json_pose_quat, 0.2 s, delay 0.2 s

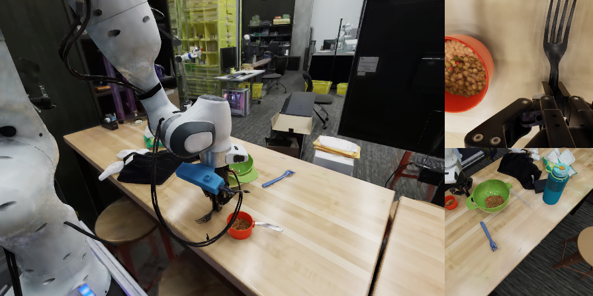R 373 -123 19, 0 0 -100, -1 100 0, 11. Camera -27 -459 497, 70 54 -46, 60 -80 -2
{"arm": {"position": [0.373, -0.123, 0.019], "rotation": [0.002, 0.005, -1.000, 0.001], "gripper": 0.011}}

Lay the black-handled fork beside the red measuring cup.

{"arm": {"position": [0.377, -0.125, 0.017], "rotation": [0.002, -0.002, -1.000, 0.002], "gripper": 0.000}}
